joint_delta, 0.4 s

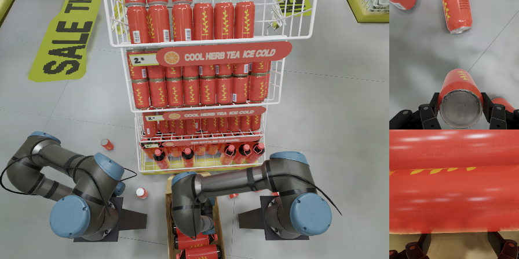R joints 5 -207 -78 14 108 -91, 18 14 21, -33 -3 -94, -9 100 0, 87. L joints -23 -201 -113 43 91 37, 208 519 150, 0 1 -100, 50 -87 0, 64. Camera -28 -9 1564, 42 -1 -91, -1 -100 0

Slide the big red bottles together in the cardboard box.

R505501496504503504500 L500500500500500500481
